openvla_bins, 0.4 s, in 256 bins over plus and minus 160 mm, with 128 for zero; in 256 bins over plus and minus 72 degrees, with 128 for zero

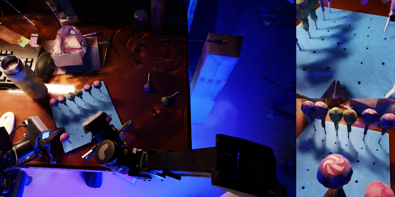R -155 86 742, -57 -46 68, 77 -58 25, 3. L -279 102 778, 69 -40 59, 66 68 -31, 0. Camera 766, 0 -41 -91

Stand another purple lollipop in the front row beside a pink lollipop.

130 134 130 128 126 123 0 128 128 128 128 128 128 0
